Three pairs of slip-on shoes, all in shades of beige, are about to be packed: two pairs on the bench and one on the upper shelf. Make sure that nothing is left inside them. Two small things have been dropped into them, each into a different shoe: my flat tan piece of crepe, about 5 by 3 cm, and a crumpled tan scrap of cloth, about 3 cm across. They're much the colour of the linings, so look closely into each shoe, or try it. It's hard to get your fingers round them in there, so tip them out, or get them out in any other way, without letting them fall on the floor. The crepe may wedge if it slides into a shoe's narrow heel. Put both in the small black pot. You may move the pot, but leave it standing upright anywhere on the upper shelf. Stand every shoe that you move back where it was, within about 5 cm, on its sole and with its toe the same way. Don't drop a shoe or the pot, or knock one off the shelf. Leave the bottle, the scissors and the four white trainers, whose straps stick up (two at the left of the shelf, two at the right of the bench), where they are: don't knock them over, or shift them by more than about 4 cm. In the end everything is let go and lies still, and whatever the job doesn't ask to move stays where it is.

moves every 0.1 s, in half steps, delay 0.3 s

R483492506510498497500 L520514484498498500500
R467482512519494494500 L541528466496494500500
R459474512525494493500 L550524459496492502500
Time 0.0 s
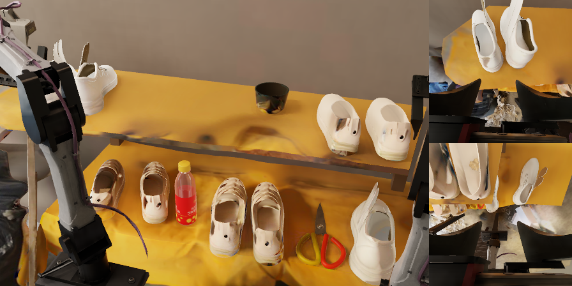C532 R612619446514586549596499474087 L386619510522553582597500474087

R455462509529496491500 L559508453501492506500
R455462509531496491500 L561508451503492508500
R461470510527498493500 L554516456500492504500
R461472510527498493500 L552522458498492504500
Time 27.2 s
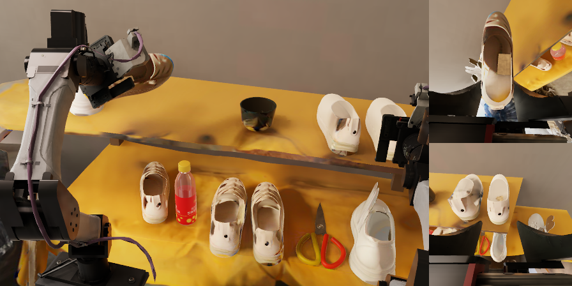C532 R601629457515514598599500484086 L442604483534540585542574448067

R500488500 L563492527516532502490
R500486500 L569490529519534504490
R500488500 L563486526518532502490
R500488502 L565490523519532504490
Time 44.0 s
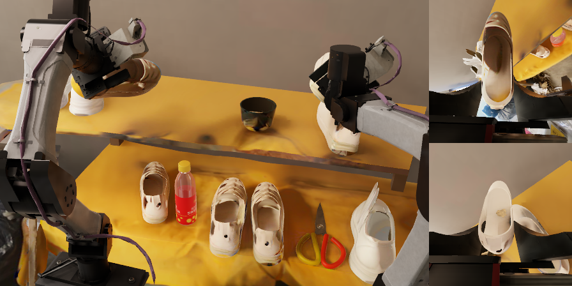C532 R565609498532507595566570473066 L431601476513556582546569445067

R448432507530520539490 L458522464492478503490
R448434507530522541490 L458524462492476503490
R452432505528520539490 L462522464492478503490
R446436504528520539490 L460524466492476503490
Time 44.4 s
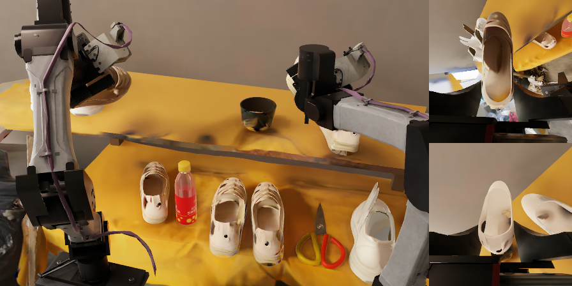C532 R553609501537505593554580474066 L422603468497559581555568452067

R442438504530520541490 L458528468492476501490
R448442501528518539490 L463528470492478501490
R446448502528518539490 L465534470490478499490
R444450502529520541490 L467536469490478499490
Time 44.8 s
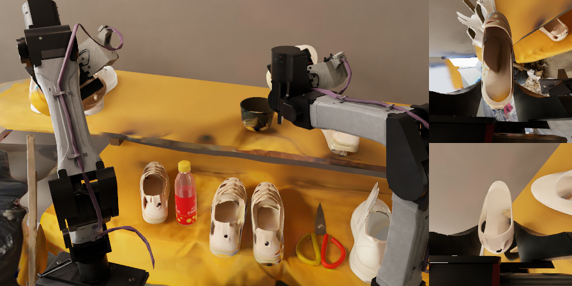C532 R543609503541504591542588477066 L414604463482560578562569462067

R448448501528518539490 L469536471492478497490
R444456500528518539490 L470546467492476497490
R443460498529518541490 L472554465491474495490
R449458497528518539490 L475552469491478495490
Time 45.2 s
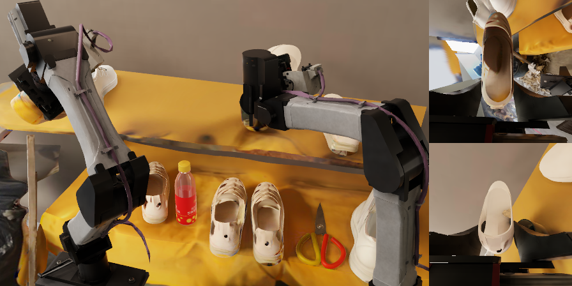C532 R530611505544504590528594482066 L407606457467562571567569472067

R447466496528518539490 L475564474493480493490
R445474496528518539490 L476582478495482490490
R451476495526518537490 L484584486495486488490
R473470493521514528490 L490588497499492486490
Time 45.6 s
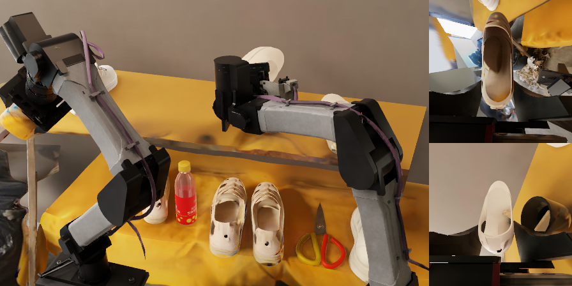C532 R517613506549503587513599490066 L401614450455565561573567483067

R499456492518512522490 L490592505501494486490
R513444493516510516490 L492590505502494484490
R515444492514510515490 L497594512504496479490
R513448493509508511490 L498594522508496479490
